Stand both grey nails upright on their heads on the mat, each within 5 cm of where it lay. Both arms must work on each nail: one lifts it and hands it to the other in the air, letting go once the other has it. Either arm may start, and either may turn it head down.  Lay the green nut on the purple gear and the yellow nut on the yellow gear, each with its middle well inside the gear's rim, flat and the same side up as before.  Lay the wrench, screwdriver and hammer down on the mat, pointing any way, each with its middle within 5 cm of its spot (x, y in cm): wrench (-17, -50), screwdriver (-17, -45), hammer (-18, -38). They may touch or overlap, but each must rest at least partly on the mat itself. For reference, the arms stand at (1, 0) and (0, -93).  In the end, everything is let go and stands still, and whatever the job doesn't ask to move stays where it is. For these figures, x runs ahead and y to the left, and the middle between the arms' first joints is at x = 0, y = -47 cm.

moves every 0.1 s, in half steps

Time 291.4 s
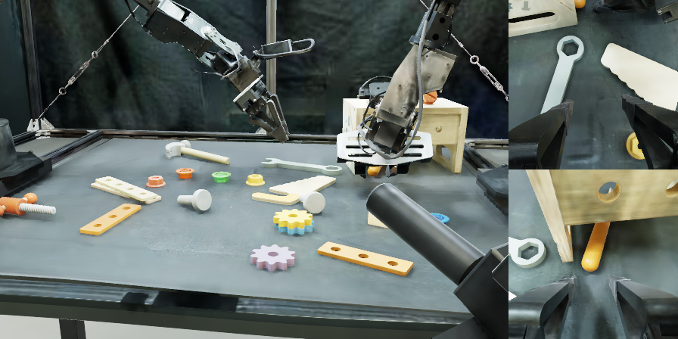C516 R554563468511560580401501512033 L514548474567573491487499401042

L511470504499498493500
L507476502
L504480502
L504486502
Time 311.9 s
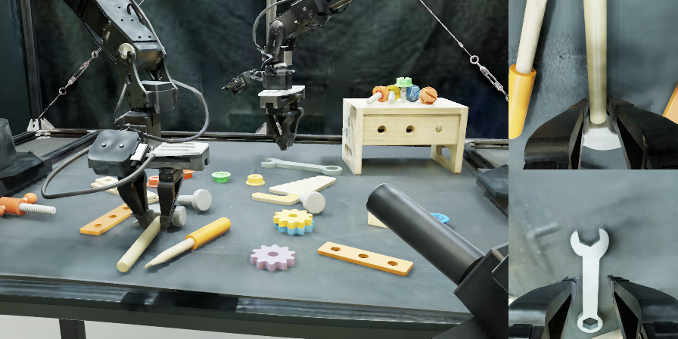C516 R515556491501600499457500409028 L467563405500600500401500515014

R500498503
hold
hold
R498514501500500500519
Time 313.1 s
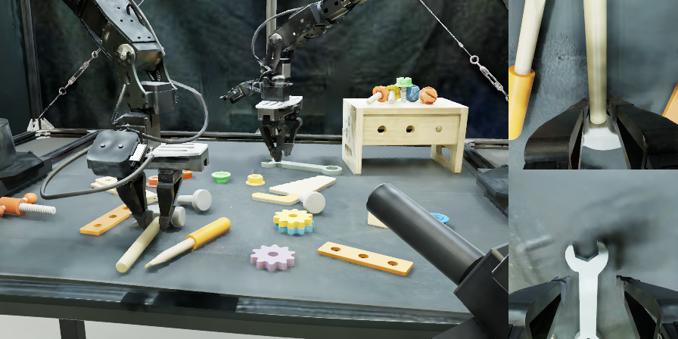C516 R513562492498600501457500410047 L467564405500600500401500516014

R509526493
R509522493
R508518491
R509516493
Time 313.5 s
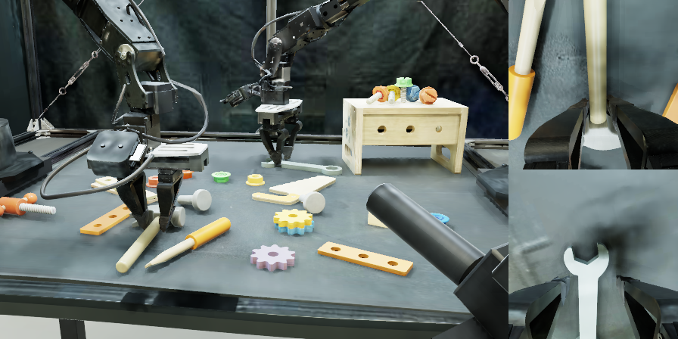C516 R513563493498600501457500410047 L467564405500600500401500516014

R508514491
R509512493
R510512490
R508510494
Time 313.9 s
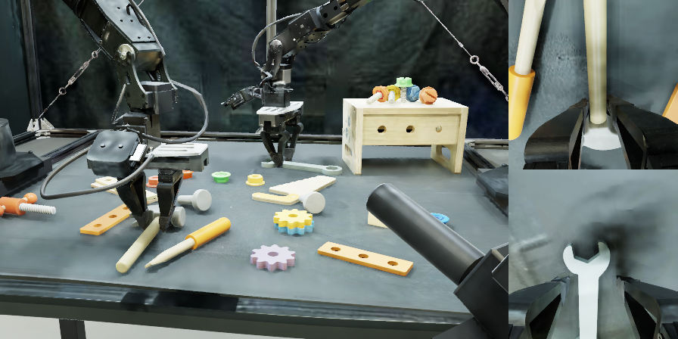C516 R514564492499600500457500410047 L467564405500600500401500516014

R504506495
hold
hold
hold
R502500499500500500460 L503500500500500500514
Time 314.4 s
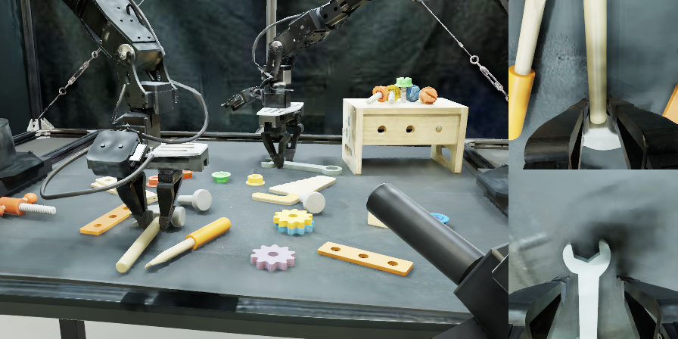C516 R514565492500600500457500410039 L467564405500600500401500516015

R502500499500500500460 L502498499500500500510
R499502496499500498468 L501500502500500500508
R495500491500500500481
R497502492500500500481
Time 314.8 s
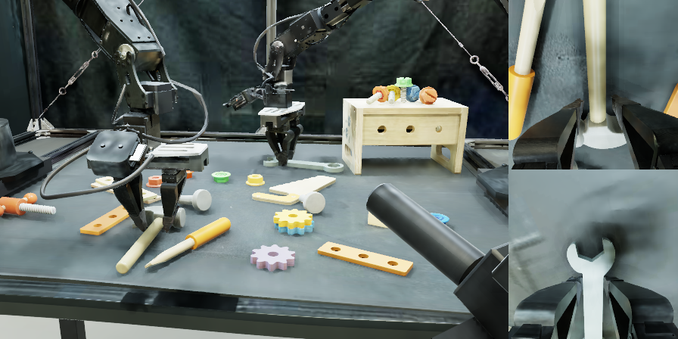C516 R515565493500600501456501410020 L467564405500600500401500516024

R497502492498500501481
R495470494
R495440494
R496444495
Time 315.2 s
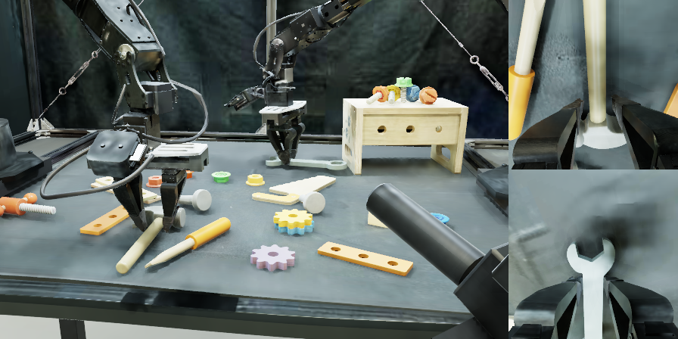C516 R516563491503600498456499410020 L467564405500600500401500516024

R486424501504490505490
R482408499504480505490
R480392498505474506490
R479408499506480508490
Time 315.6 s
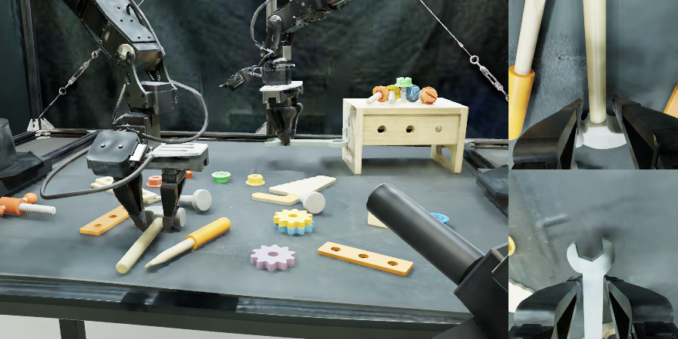C516 R515553489504600497464499407020 L467564405500600500401500516024

R483412491506480508490
R485408484505476506490
R484396477505470506490
R485420484505478506490
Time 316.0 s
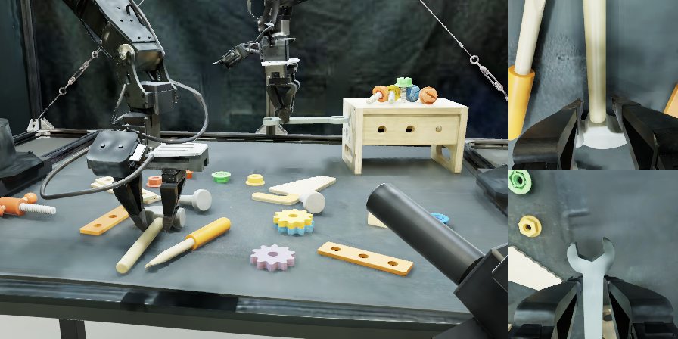C516 R514541485503600498478499402020 L467564405500600500401500516024

R486414465505472506490 L500468500
R487402444505462506490 L500436500
R486404427503460508490 L502430516495492496500
R486420423503462508490 L503440530489482493500
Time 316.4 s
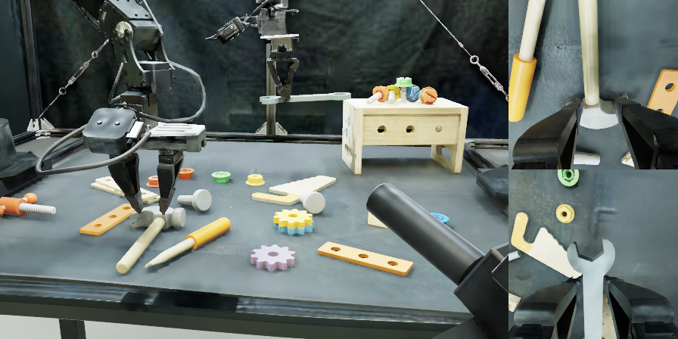C516 R513530476503600498496499400020 L466557406499600500401499515024

R489436427503466508490 L500456548488474491500
R497456457504478505490 L497474538494480495500
R497466454502480503490 L498480537494480495500
R499472443502476503490 L497482538491478495500
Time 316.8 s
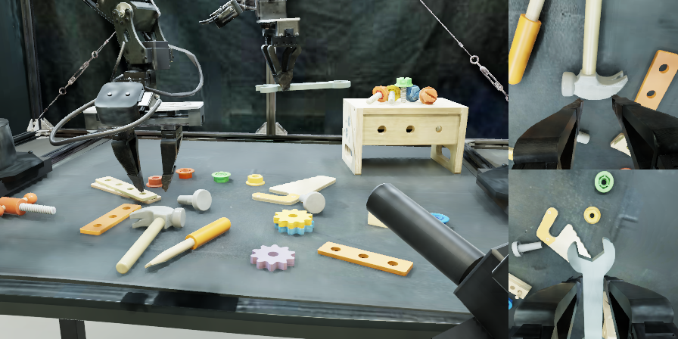C516 R511524464502600499513499401020 L465552413503600495400503503024

R498470426502470503490 L500480548488474494500
R496474442501476504490 L501484540492478496500
R496480442501478504490 L502490539492478496500
R498486438501478504490 L503492540492478496500
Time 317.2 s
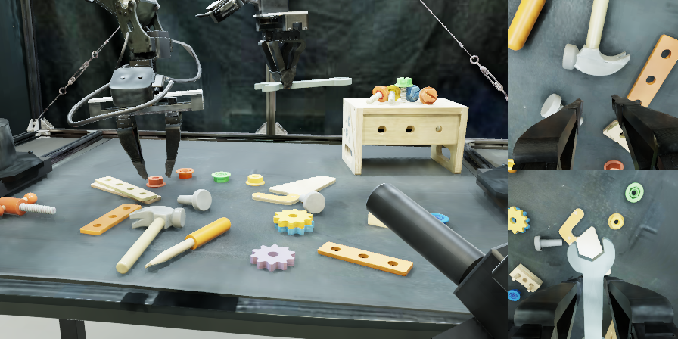C516 R511522454502600499526499403020 L465549419506599491400505492024

R494486424502472503490 L507490548491474495500
R494486436502476503490 L505494539492478496500
R493494439501476504490 L507496538492478496500
R493500439501476504490 L508500539491476495500
